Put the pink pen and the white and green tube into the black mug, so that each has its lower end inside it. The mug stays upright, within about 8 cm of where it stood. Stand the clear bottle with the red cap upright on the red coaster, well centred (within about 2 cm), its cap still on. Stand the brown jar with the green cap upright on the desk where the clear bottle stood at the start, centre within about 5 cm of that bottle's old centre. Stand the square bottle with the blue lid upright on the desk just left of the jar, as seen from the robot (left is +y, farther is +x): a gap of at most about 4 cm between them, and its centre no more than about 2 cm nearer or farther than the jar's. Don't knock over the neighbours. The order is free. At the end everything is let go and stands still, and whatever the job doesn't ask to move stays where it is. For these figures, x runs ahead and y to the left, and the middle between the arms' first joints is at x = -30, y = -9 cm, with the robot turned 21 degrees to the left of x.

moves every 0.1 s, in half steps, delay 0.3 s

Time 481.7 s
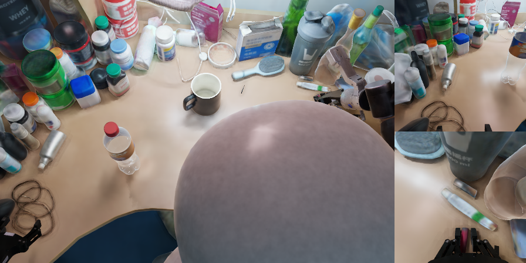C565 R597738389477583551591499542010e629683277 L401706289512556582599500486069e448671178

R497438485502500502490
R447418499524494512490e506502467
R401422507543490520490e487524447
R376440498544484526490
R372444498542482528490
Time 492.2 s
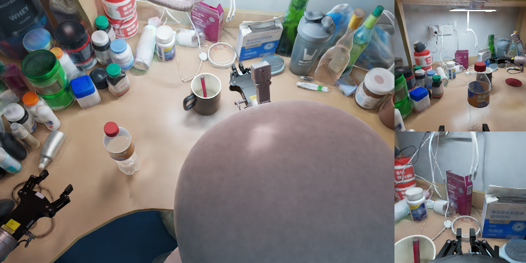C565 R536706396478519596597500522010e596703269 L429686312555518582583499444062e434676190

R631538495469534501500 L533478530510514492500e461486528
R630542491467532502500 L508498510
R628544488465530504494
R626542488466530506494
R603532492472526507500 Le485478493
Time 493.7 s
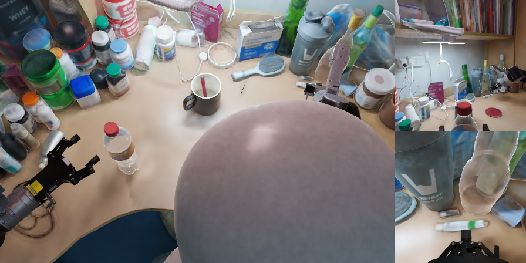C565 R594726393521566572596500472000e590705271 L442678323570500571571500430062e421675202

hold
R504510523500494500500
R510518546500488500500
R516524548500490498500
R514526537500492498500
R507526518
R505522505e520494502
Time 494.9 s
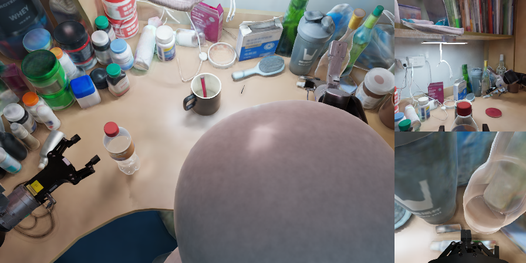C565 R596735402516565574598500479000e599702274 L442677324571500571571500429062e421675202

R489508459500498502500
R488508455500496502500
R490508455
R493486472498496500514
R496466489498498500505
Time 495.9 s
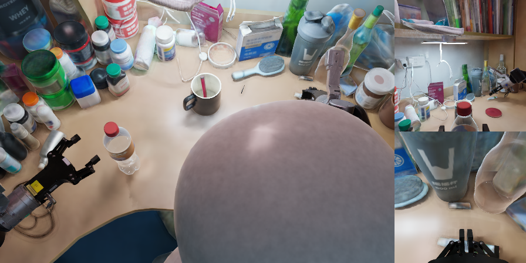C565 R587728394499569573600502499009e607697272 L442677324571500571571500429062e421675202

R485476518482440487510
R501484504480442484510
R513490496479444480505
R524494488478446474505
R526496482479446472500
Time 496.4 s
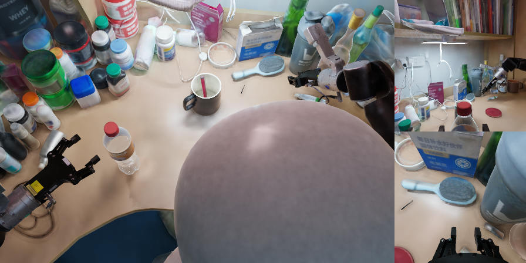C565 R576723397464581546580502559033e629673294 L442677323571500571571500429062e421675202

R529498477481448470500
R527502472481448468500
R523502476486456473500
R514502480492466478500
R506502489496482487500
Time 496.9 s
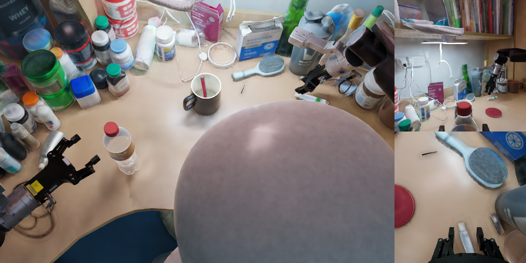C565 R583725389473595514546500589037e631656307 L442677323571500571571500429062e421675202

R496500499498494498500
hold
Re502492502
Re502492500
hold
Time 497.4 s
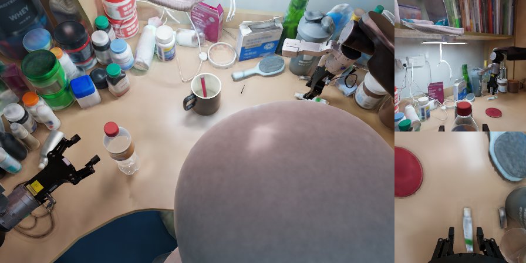C565 R585725387481598507532500595037e629652311 L442677324571500571571500429062e421675202

hold
hold
hold
hold
hold
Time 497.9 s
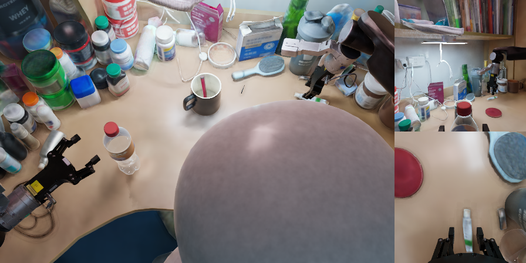C565 R584725387480598506532500595037e629652311 L442677324571500571571500429062e421675202

hold
R501520506503496507500
R500542514506492513500
R501554506502494511500
R494552501499496506500
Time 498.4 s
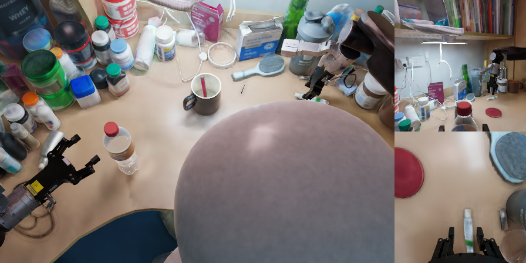C565 R584727389477597508529499596037e629653311 L442677324571500571571500429062e421675202

R490542500
R490534498
R492520497500500502462
R494510497500500502462
R498504498500500500475e501490504
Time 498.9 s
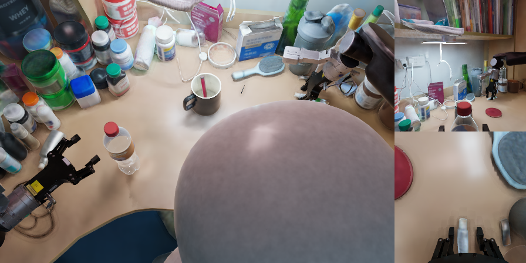C565 R583737390473596509527499596031e628656312 L442677324571500571571500429062e421675202

R498502498500500500486e501486504
R498462498500498502486
R494426497501498504486
R447406503509496528490
R401406499513494551490
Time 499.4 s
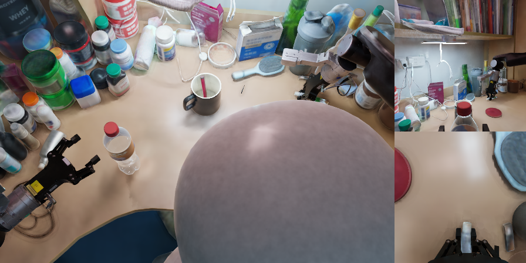C565 R583736389472596507527501596015e628655311 L442677324571500571571500429062e421675202

R386416492516492560490
R386422490513492561490
R388422488512494561490
R388418490512496561490
R400430488509496554490
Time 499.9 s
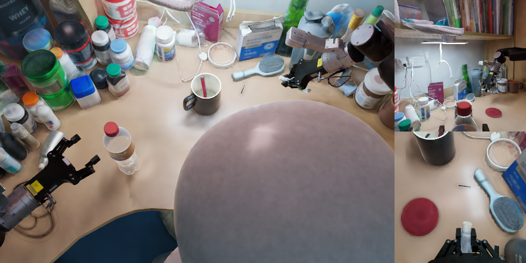C565 R556709389429569516521499598015e632654306 L442677324571500571571500429062e421675202

R415442489506496546490e484542497
R453472492502498525490e488528498
R481496493499498508490
R496502497
hold
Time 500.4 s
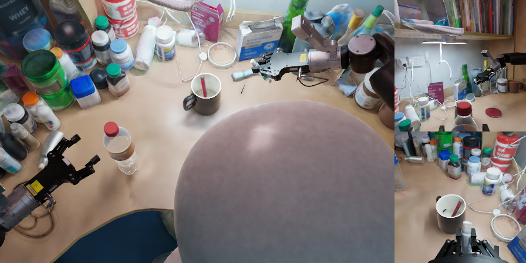C565 R538694387409538517518499598015e632660305 L442677324571500571571500429062e421675202

R496500499
R494500499
R496498501
hold
hold
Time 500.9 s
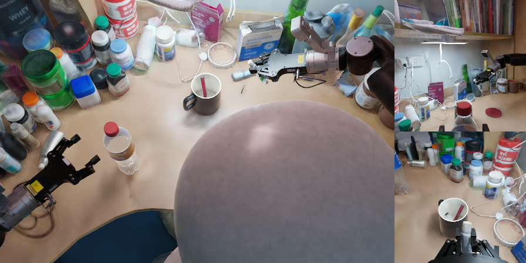C565 R537695387409538517518500598015e631661305 L442677324571500571571500429062e421675202

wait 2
R459490501504510513490 L523500520500502500500
R418482504505520527490 L548500539502506500500
R375484492507522538490 L559498547502506500500
R357484493511526543490 L554498548502504500500
R377512486510522536490 L546496541
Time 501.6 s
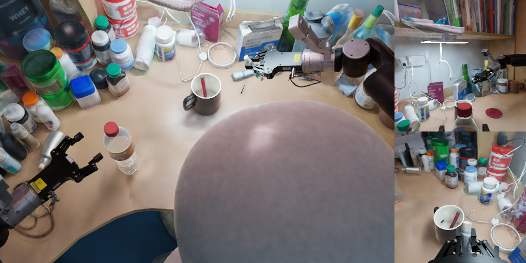C565 R529691389407528525526499596015e628665304 L447678327572500570570500428062e420676204

R405542487509516528490e426588483 L536496535
R453574492502508513490e443566480 L521496518500502498460
R487586492497502506490 L507496505500502498460
R508580499 L500498502500500500467
R505572495 L500498502500500500486
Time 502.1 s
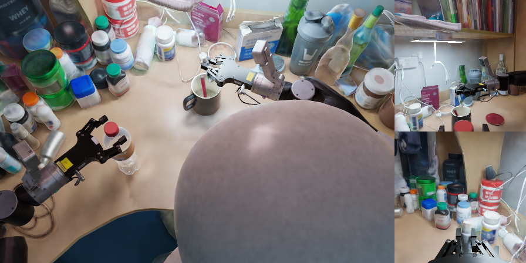C565 R503696388410500543543499590015e617681302 L457678336573500568568500427050e419679212

R501544496 L500500502500500500487
R500522498 L500500500500500500487
R500506498500500500520 L513470504500498500487
R500504498500500500520 L529442509
R500502498500498500516 L579450522
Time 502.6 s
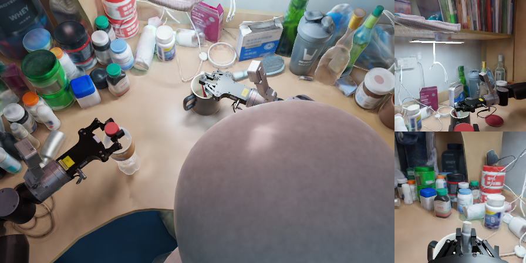C565 R505709388410499544544500590016e611686300 L457677337573500568568499427031e419680214

R500500498 L618472535504498501490
R504466501499498496500 L642480535
R506436503497498491500 L644480536502500498490
R529432519491488472500 L643480540
R548450529484476454500 L646480538503500496490
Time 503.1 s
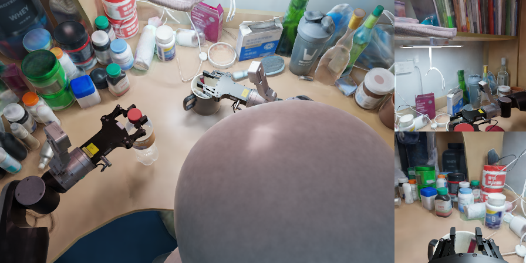C565 R504709388409501542542501591033e612684302 L478671343571501571571500429031e422685220

R574450562487476447500e510418569 L643482540e579552581
R585458584489476447500e477418583 L646484538503500496490
R574462584493484460500 L643490542
R554464573497488471500 L645496540
R526480537500494486500 L643500542
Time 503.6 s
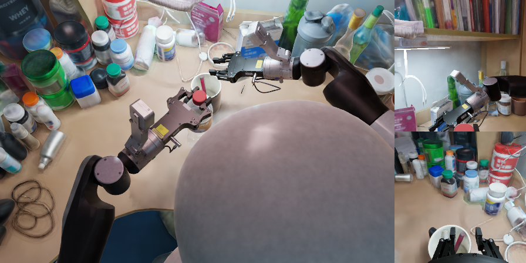C565 R518699396412542521524501597033e617670312 L513669355569500573573500431031e438696239

R505484517 L641502541
L620512534
L599522526
L552532515
L520532503
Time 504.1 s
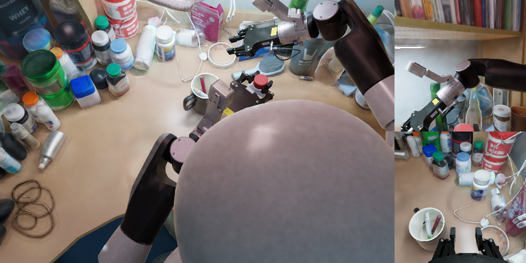C565 R524695405416552516519499598033e611661322 L547671365569499572572500431031e457700255

L500522502e485496505
L500512500e484496507
hold
hold
hold
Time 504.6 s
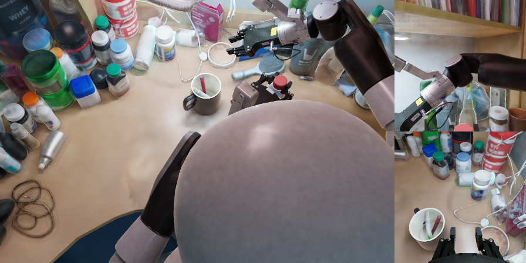C565 R524695405416552516519499598033e611661322 L554677367570499572572499430031e462700259

hold
L498502502500498502530
L498502500500498502530
L500496498500500500522
L502490498500500500506e483492515
L483466483e466494506
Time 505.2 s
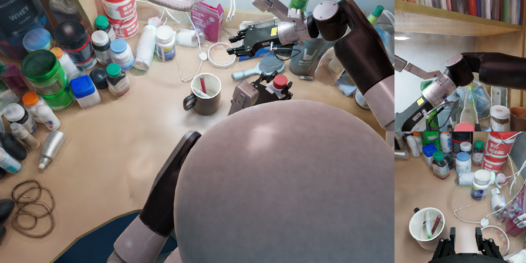C565 R524695405417553516519499598033e612661322 L554677367569500572572500431054e461699259

L464442465
L415468477495484505500
L375508496486468512500
L359538505481462513500
L360542512482460511500
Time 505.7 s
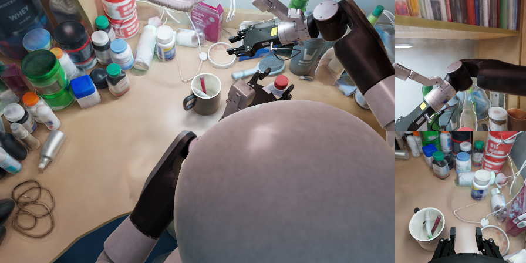C565 R524695405417553516519499598033e612661322 L542671363563505577577500437059e455699256

L361550514478460510506
L362548512478462508506
L360548512479462506506
L360550512479460506500e521508471
L362548512481460505500e528508479
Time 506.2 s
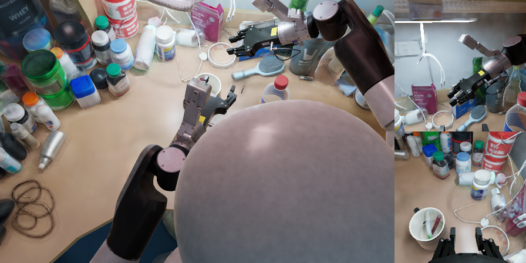C565 R524695405417553516519499598033e612661322 L509682366535524591593500464064e451701247

L364546510482460501500
L360550510480460498500
L362552510482460499500
L360552510482460497500
L362550510482460497500
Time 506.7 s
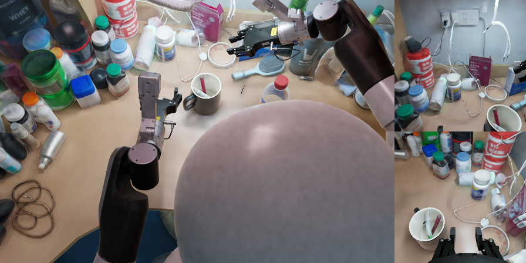C565 R524695405417553516519499598033e612661322 L469696370497543590600500503067e455702243

L360546510485460495500e502496535
L364548510485460493500e495492542
L381538507489466496500
L407528508491474496500
L453516504494486497500
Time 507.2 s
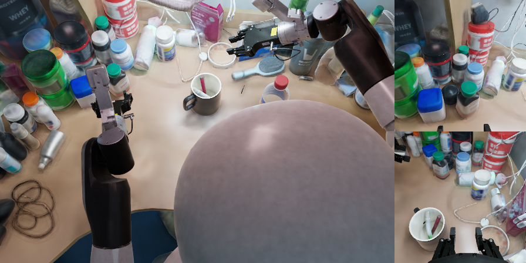C565 R524695405417553516519499598033e612661322 L436709372471555578594500535067e458702248

L487502502
Le492500499
Le492500499
hold
hold
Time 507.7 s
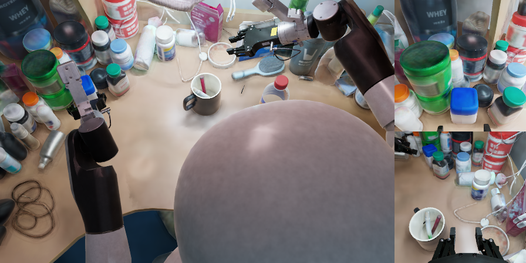C565 R524695405417553516519499598033e612661322 L425712373464559572589499546067e458701253

hold
hold
hold
hold
hold
L487512528500506500500
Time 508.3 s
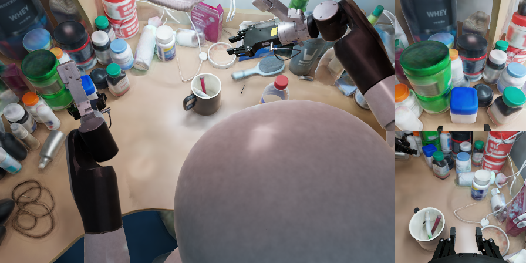C565 R524695405417553516519499598033e612661322 L425712373463559572589500546067e455700255

L475524559500512500500
L466532565500510502500
L469534561498506502500
L476534546
L479526537e477482526
L491516519500500500477
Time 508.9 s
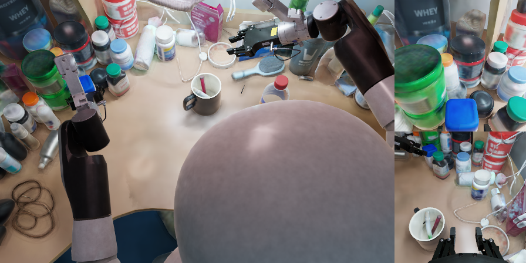C565 R524695405417553516519499598033e612661322 L419719386469560574592499539067e449697260

L495506505500500502477
L500500502502500500483
L498500500500500500483
L502472486500506500483
L505444474500510500490
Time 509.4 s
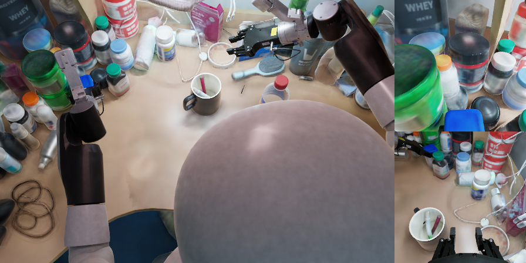C565 R524695405417553516519499598033e612661322 L418722389469559574592499539062e445695262

L515448429502528500490
L530470388502544500490
L523494358499550504490
L528502357499554504490
L524514356497556506490
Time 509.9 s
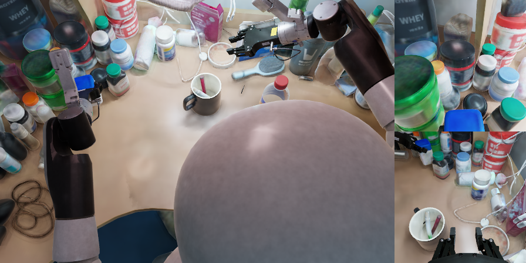C565 R524695405417553516519499598033e612661322 L423713377485559579598498520062e436692250

L526524356497558506490
L519538381497548506490
L515550405495538503490
L507548448496520501490
L495544481496504501490
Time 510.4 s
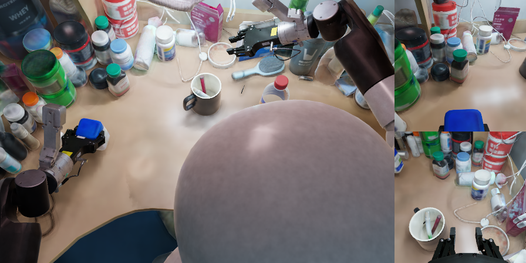C565 R524695405417553516519499598033e612661322 L432715344524558578595500470062e415677217

L503522496
L502506500
hold
hold
L502502498
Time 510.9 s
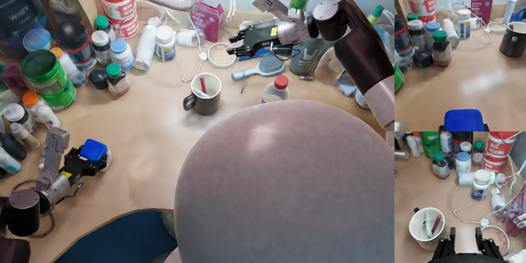C565 R524695405417553516519499598033e612661322 L432722338531559574593500462062e412670210

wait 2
L502502498500500500514
L502500498500500500508
L500496498500500500506
L500492500
L499462504
L501436506
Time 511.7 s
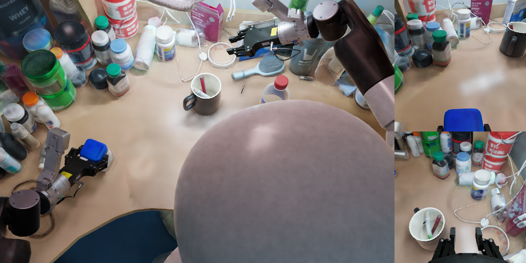C565 R524695405417553516519499598033e612661322 L433722337531559574593499462068e412670211

L509434550504490503500
L518448591504480503500
L532454619509478497500
L532460630511478498500
L526472630513480496493
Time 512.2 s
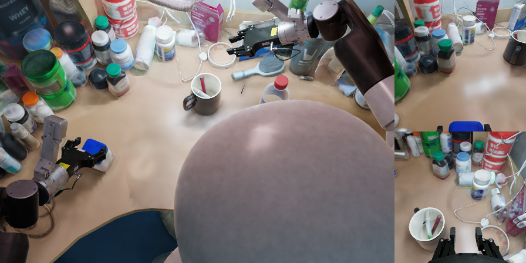C565 R524695405417553516519499598033e612661322 L434713345524561576595500470068e414674218

L521474632517482495493
L511484608517484497495
L510488583514488499500
L503494543506494499500
L501494514
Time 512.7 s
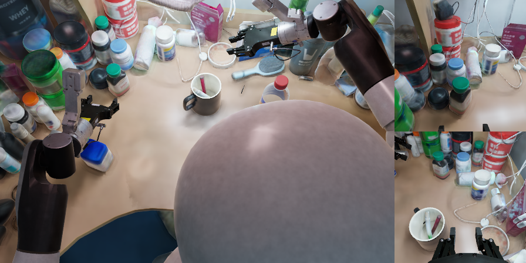C565 R524695405417553516519499598033e612661322 L439708378510550586599500488062e424688242

L495496503
L496498501
L498498502e508506499
Le508506499
hold
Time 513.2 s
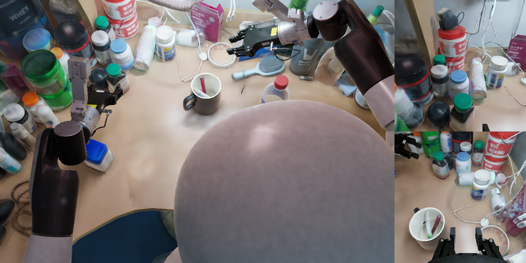C565 R524695405417553516519499598033e612661322 L439707382509549587599500490062e427690248

hold
hold
hold
hold
hold
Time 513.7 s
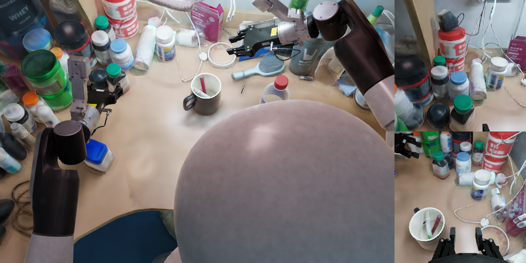C565 R524695405417553516519499598033e612661322 L439707382509549587599500490062e428690248

hold
L505508531
L510514561502502500500
L515514574
L512518571
L510518559
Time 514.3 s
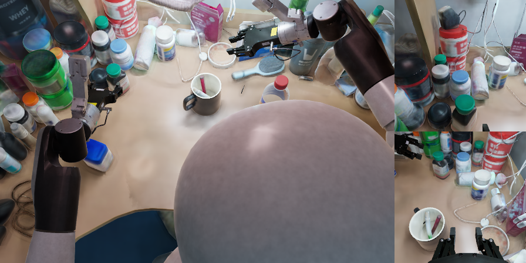C565 R524695405417553516519499598033e612661322 L440710389509549587599500490062e430690254

L510516546
L506508525502502500464
L505500509502502500464
L500496502500500500475
L500496502500500500485
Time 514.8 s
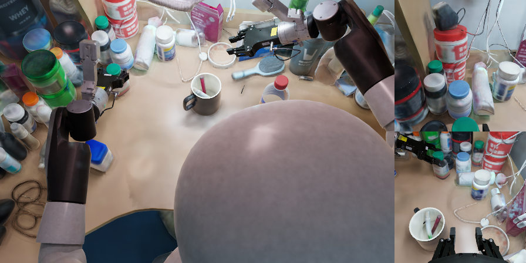C565 R524695405417553516519499598033e612661322 L442714400510548587599500489051e433688263

L500496502502500500485
L500498502502500500486
L504470491500504500490
L506444479500508500490
L518444434502522500490
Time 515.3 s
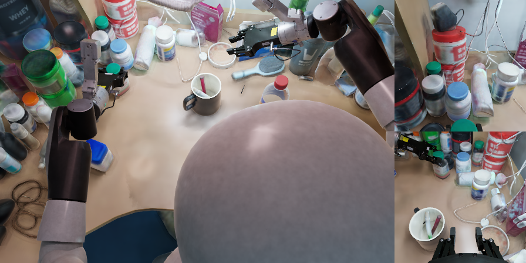C565 R524695405417553516519499598033e612661322 L442714400511548587599500488041e430688261

L529468391502534500490
L525494370500536502490e444490391
L525496368500536502490e450482392
L521502368500532502490
L518508365500530502490
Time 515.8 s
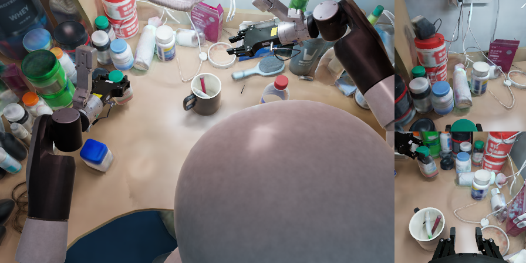C565 R524695405417553516519499598033e612661322 L449705381530548583594499467041e422685249

L514516362500528502490
L510522364500524502490
L507534390498518502490
L507544414496514501490
L504540454498508502490e508496469
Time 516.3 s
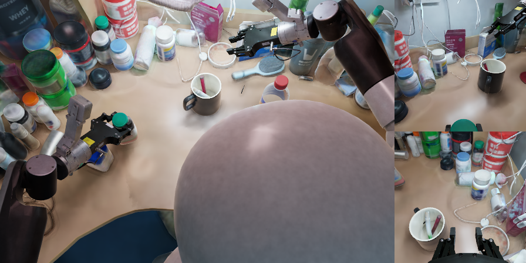C565 R524695405417553516519499598033e612661322 L454706347551546573582500443041e413676224

L501538484e514514490
L502518500
L502506498
hold
hold
